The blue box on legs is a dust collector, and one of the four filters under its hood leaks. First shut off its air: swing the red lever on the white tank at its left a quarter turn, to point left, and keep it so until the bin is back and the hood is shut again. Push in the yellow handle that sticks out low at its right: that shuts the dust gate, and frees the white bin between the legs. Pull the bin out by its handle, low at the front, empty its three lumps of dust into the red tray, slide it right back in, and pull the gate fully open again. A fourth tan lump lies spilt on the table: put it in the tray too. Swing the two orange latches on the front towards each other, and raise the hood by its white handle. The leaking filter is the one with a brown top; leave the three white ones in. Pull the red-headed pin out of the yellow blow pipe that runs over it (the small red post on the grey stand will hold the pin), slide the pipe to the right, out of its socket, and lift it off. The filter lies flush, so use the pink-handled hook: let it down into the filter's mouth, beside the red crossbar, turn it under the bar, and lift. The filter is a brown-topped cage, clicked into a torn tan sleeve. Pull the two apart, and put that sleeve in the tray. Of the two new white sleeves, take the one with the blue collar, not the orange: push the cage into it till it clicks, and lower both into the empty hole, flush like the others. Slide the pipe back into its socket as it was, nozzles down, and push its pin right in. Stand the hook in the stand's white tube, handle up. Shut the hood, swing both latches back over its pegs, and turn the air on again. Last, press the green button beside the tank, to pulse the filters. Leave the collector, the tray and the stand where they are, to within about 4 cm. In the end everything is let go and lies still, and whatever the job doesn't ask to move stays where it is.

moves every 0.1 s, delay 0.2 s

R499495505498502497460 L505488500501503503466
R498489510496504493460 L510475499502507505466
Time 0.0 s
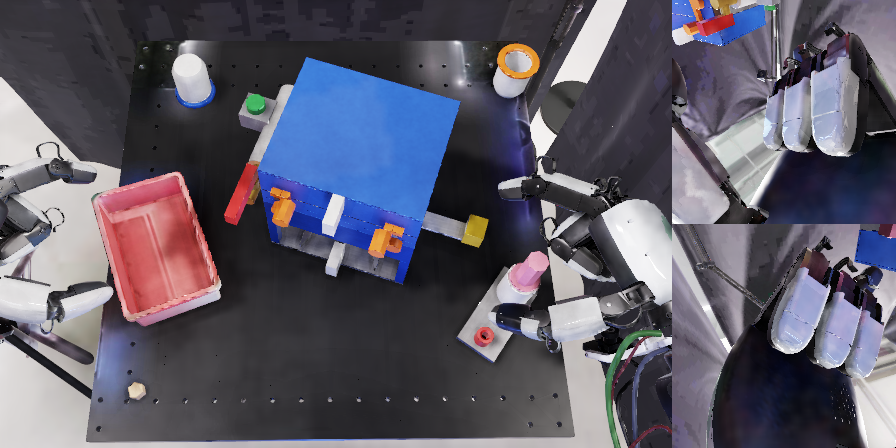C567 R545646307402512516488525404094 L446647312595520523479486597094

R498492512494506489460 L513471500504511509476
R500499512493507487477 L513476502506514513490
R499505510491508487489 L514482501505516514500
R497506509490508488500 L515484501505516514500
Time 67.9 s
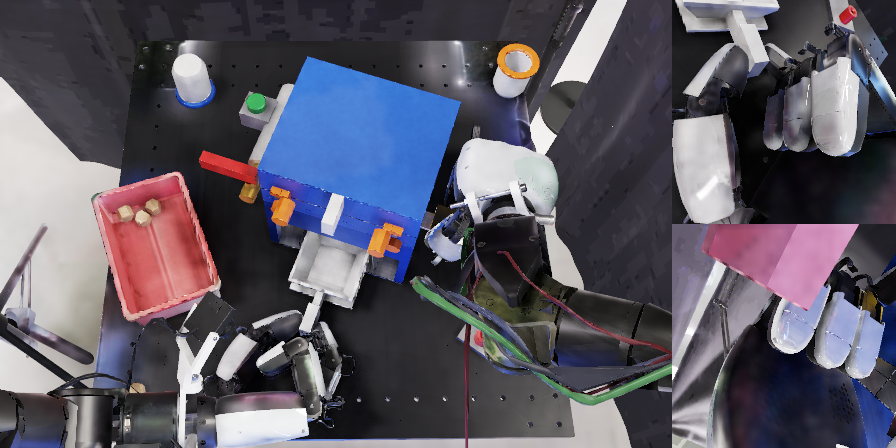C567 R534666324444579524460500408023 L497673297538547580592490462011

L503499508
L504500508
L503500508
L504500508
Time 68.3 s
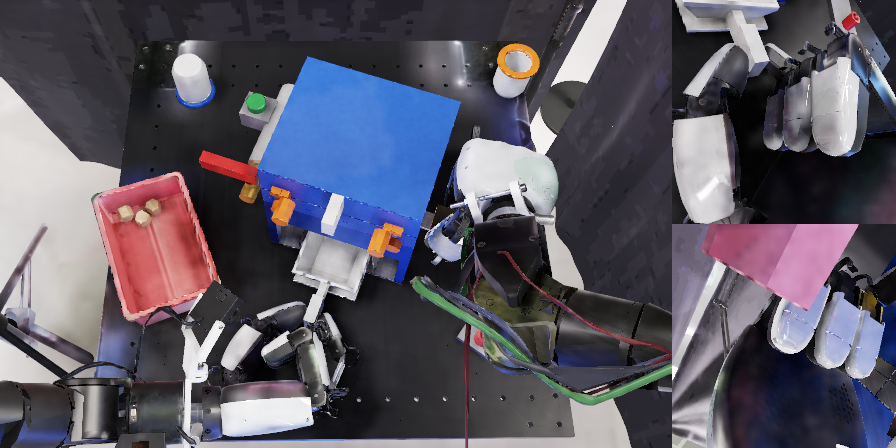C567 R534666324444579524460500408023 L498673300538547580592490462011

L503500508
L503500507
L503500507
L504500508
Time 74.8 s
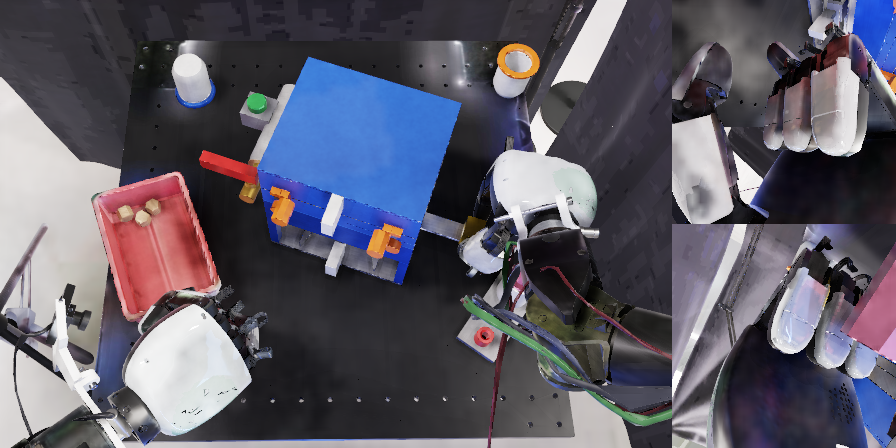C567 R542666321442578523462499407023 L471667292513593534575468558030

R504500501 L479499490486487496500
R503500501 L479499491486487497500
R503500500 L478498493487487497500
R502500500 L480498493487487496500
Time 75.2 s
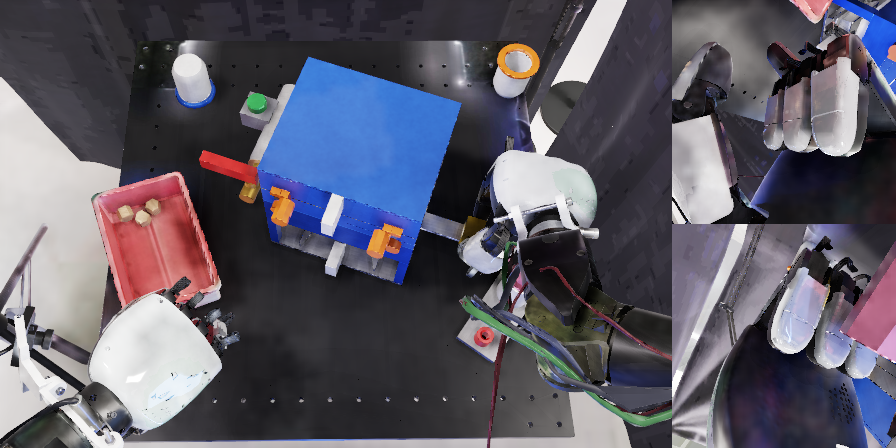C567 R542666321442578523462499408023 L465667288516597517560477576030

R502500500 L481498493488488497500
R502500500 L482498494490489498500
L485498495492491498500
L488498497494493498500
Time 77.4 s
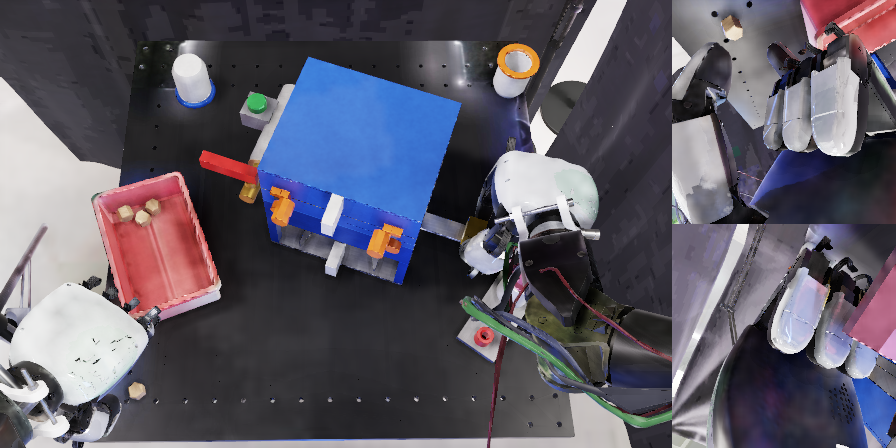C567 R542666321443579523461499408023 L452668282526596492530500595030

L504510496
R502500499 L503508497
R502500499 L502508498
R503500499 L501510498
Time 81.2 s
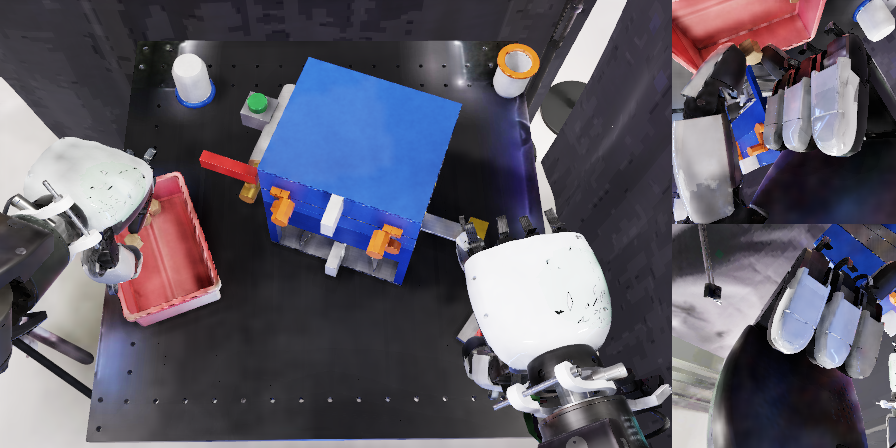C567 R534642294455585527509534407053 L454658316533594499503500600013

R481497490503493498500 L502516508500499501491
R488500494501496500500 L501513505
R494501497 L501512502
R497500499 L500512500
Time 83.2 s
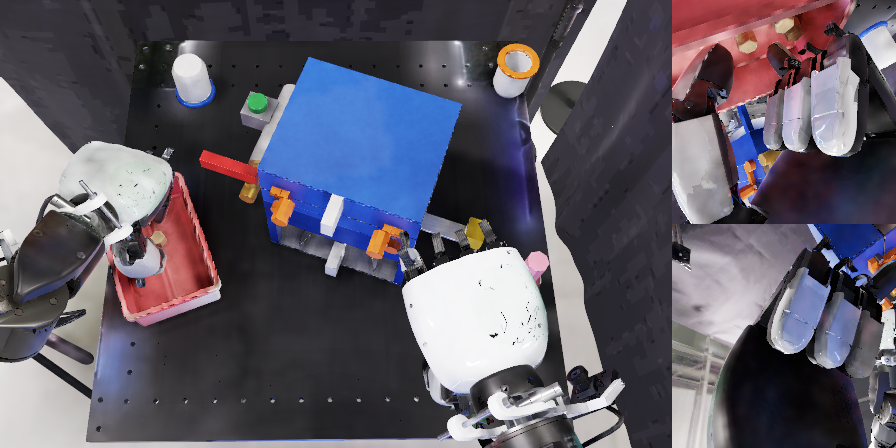C567 R525644294457586528520539410053 L456671322534594500500500600033

R480503510 L502471498499501500519
R479506510 L503463494502504495512
R479510509 L503465488504508492508
R483512503 L499474480505513493506
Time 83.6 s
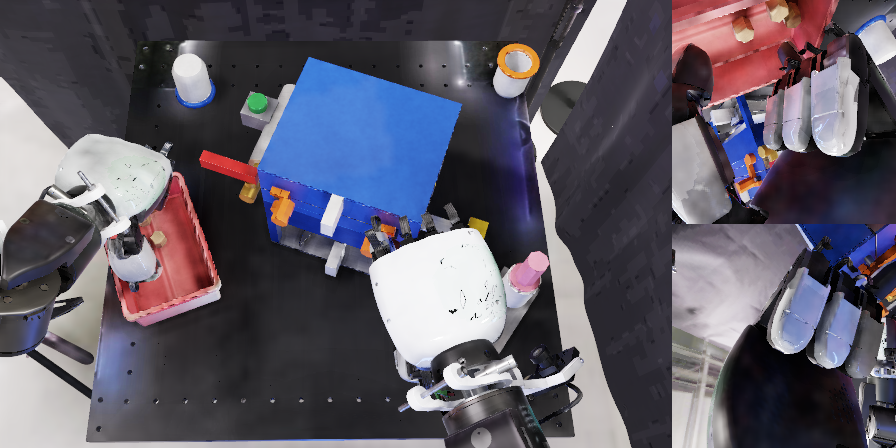C567 R519647298457586528520539410054 L456666321534594499502501600058

R487512498 L496480476506515493505
R489496487 L494484475507518496505
R489482478 L496482475509520496500
R489480482503491503500 L503479475509523494500
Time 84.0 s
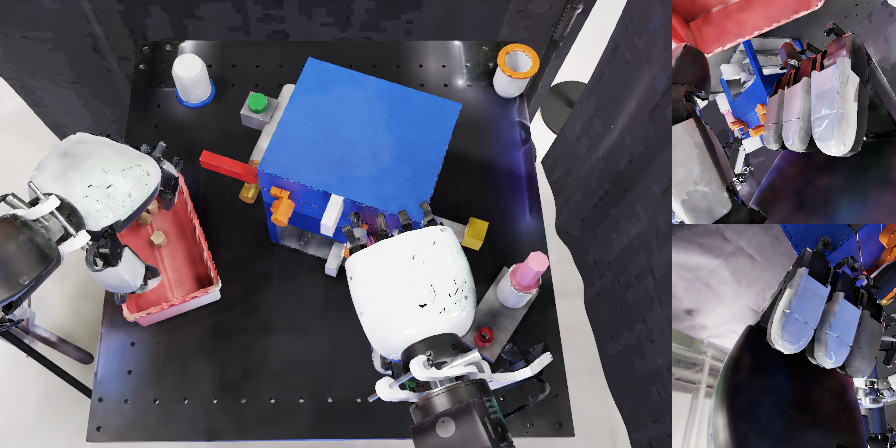C567 R515651299458586529519539410054 L459656315547588498515494599060

R493486492506485503500 L509478474510526493500
R502493501508483499500 L520477478510529492500
R507493506510483496500 L529478481510531491500
R507493507510482494500 L535481487510532490500
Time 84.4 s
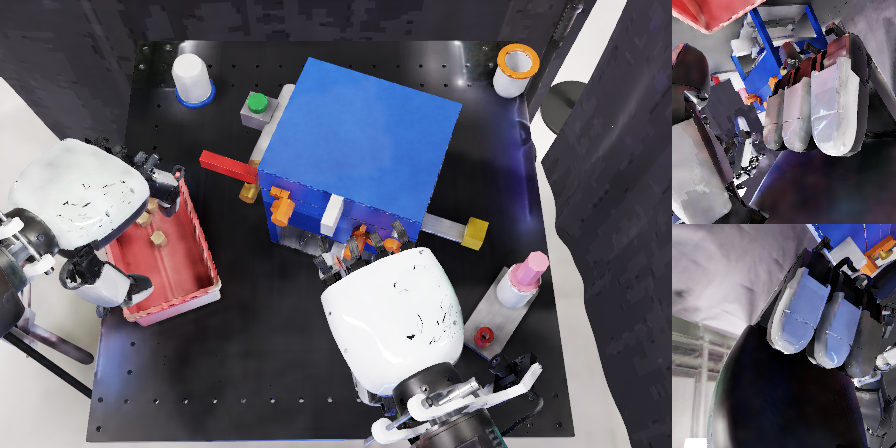C567 R509645293449583525530544415054 L461651311554584497529484594061

R507494508510483492500 L534485494510530490500
R506493508511483491500 L531495502509524493500
R504492508510483491500 L526504508508517495500
R504493508510484489500 L522507509504508497500
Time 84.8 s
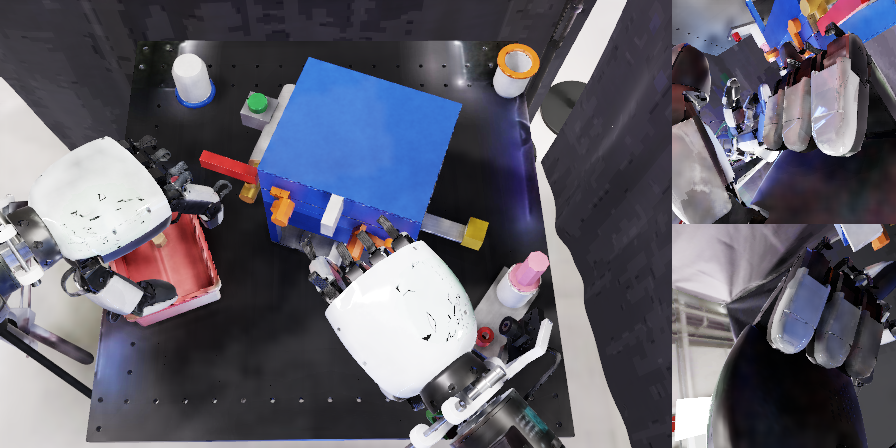C567 R508642294447582521552551431054 L471645307562577486555471579061

R505493509510485488500 L519508507501503499500
R504493508510485487500 L522504499
R504493508510486486500 L525501494
R503492508511487486500 L523504493
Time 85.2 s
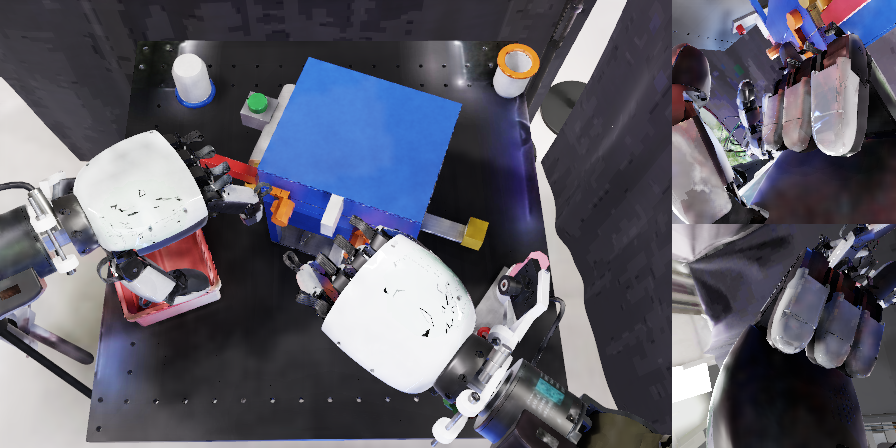C567 R508640295453586519572550451054 L479647310562577483562466571061

R503492508511487485500 L524509491
R500492506511489484500 L519513492
R499492507512491483500 L515514492498501498500
R497492505512493484500 L506501486
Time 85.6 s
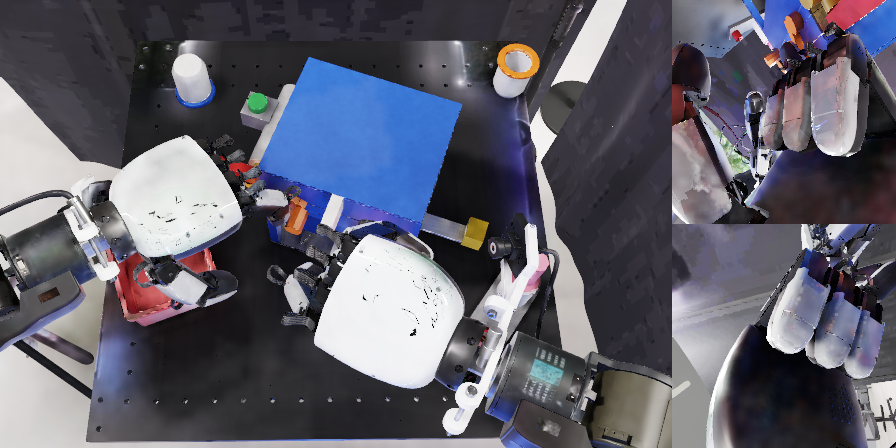C567 R507637296465591521587540472054 L485650310562578486561465571061

R497492507513494483500 L499488480
R495493505512496483500 L492479478499498501500
R495492506514498483500 L487476480499494504500
R493494505514500484500 L480480487497489509500
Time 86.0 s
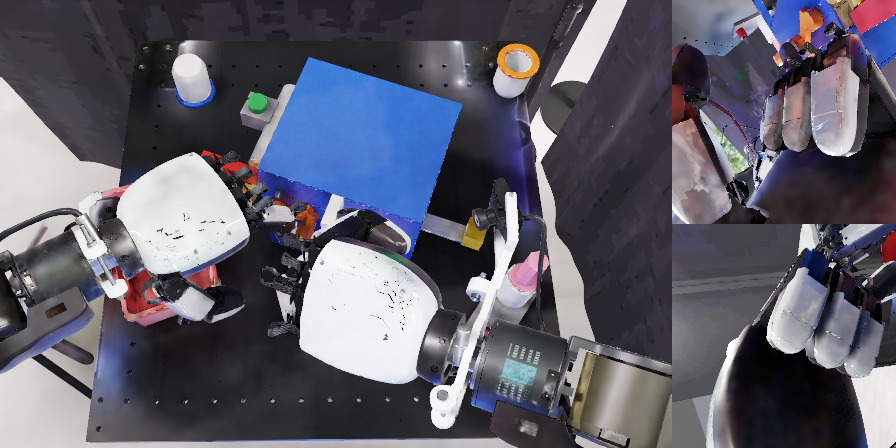C567 R507635299483593533596523485054 L486650305562577484561466572061

R492494506516502485500 L474481494496485511500
R491493510521505485500 L469481497494485512500
R489493512523508486500 L467479497492486512500
R488494511523510492500 L473480514490494508500
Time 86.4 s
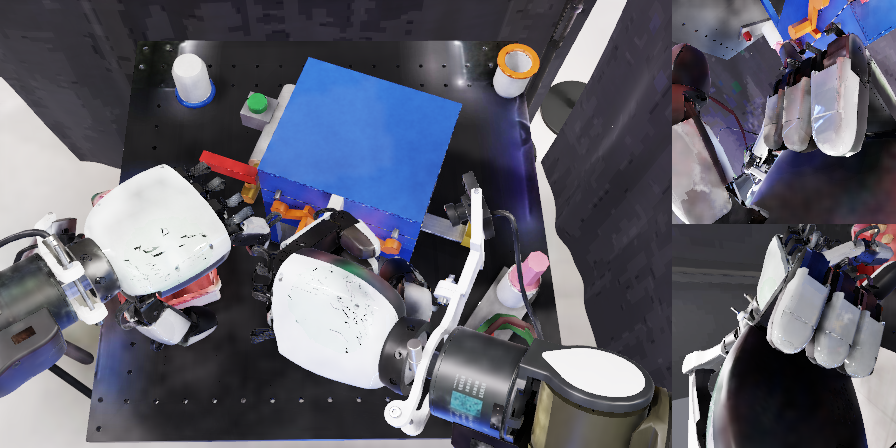C567 R506634301501590544599506485054 L479644300553584488554477581061

R487495509521509498500 L483483524488501503500
R489497505515506500500 L495487523487504497500
R492502507510504501500 L502488522488508495500
R496506510506504502500 L504491520490510496500
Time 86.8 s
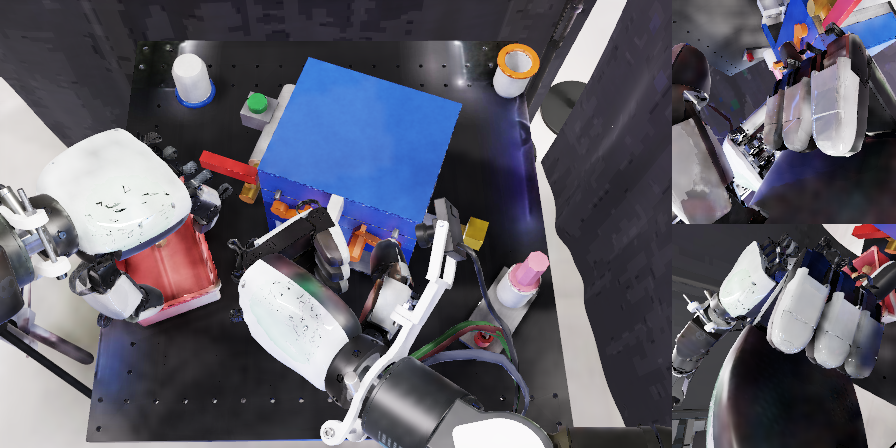C567 R504633305516576563596502473054 L469639305542589483551492585061

R499507511504503501500 L505494518492510497500
R499504508503502501500 L505496512495507498500
R499505507 L505497505497503498500
R501506507 L503498501
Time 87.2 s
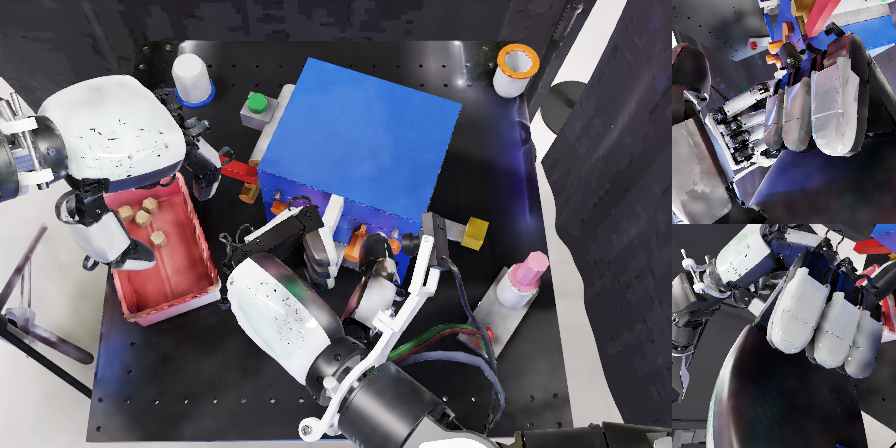C567 R503635308517571568595507469054 L468637312542585468560500580061

R502506507 L502498500
R502506507 L501498500
R501506506
R501506506
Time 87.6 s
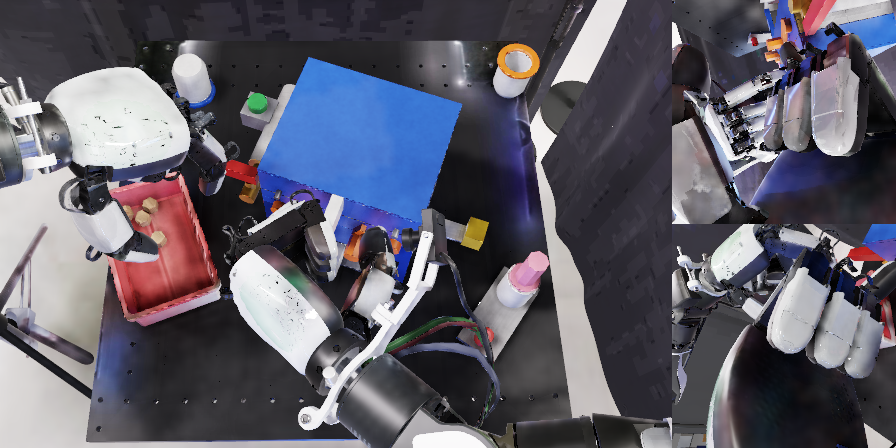C567 R503637311518570569594508468054 L469636313543584466562501579061

R501505506
R501502504
R501501502
hold
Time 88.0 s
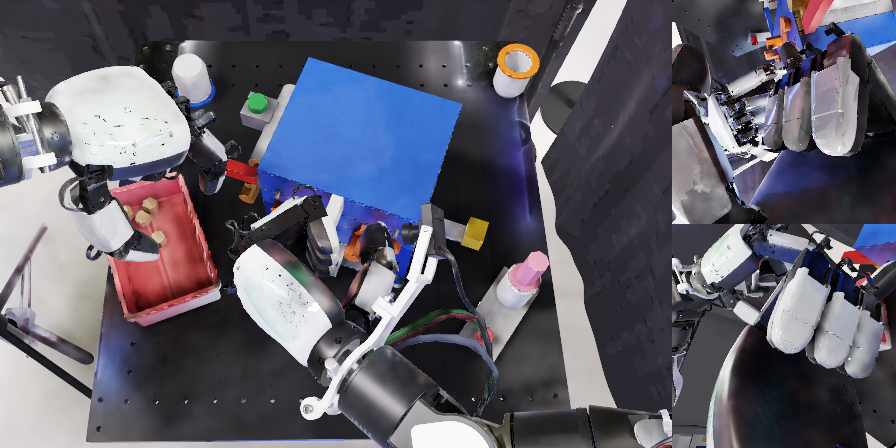C567 R504639312518570569594508468054 L469636313543584466562501579061

hold
R501500501500499500460 L496501509506497504509
R500500501500499500460 L492502518513494508509
R501499501500500499460 L488503525517494510508
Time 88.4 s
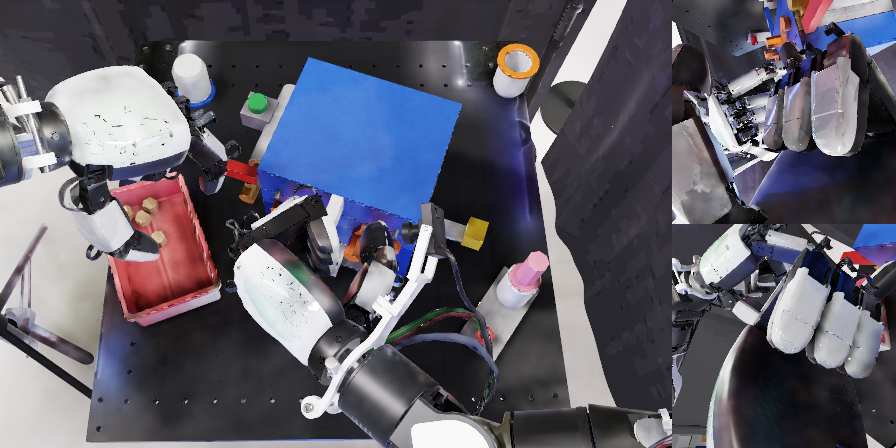C567 R503639312517570569595508469050 L469636314542584467561501579062

R502499501500501499473 L489504523517496510506
R501500500499500500486 L489504524517496510505
R500500500500500500494 L490505523517497511500
R501499500500500500494 L489505525517499511500
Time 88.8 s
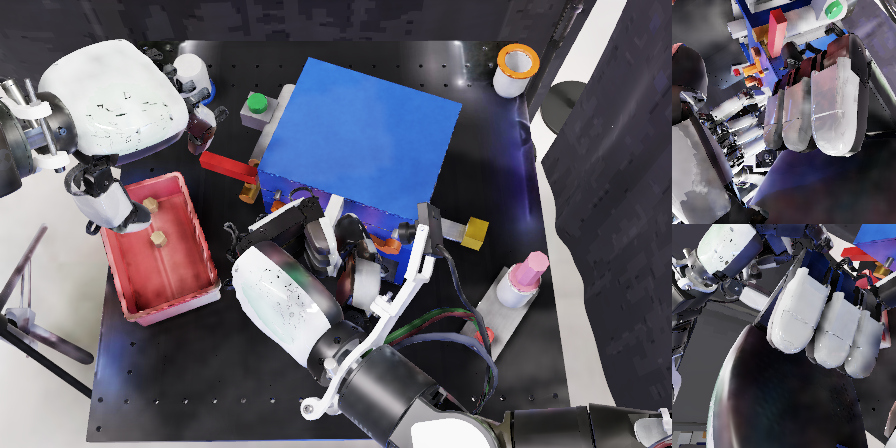C567 R503639312517571569595507469010 L466636323534593489556490582065

R500500500500500500494 L488505527517501512500
R502485504499500500494 L491506526516502510500
R504471507497500500494 L491506525516502510500
R504473508 L495505516510501506500
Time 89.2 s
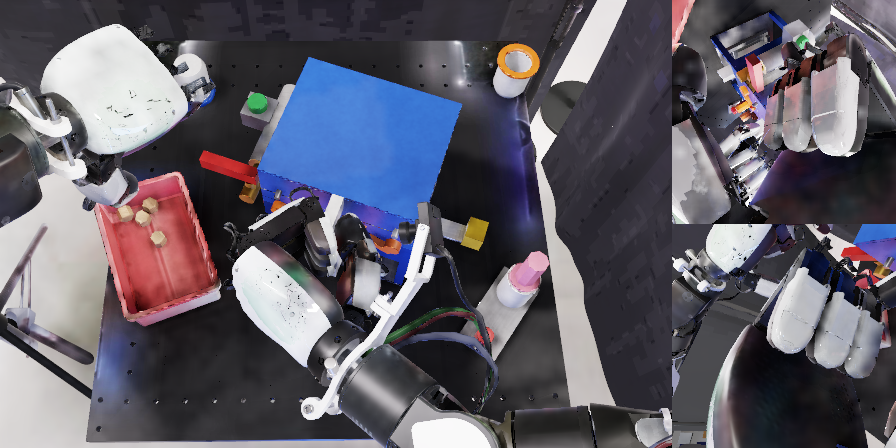C567 R503639312517572567595506469010 L461638334518597514558478578066

R507469513500501501494 L496505514508502506500
R508466518500501500494 L496505516509503506500
R510461522499502501494 L495506517509504507500
R511462527499503501494 L496507518510506508500
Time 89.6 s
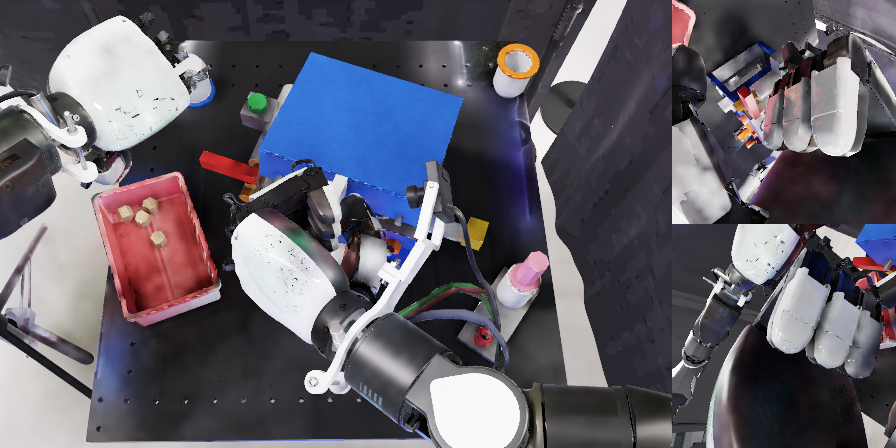C567 R504631314516576563595505470010 L459639339511596526561473575066

R512464531499503502494 L495507520511507509500
R513467532499502502494 L495507520511507510500
R515472536498502501494 L497508519509507509500
R515477538496503501494 L499509518509508508500
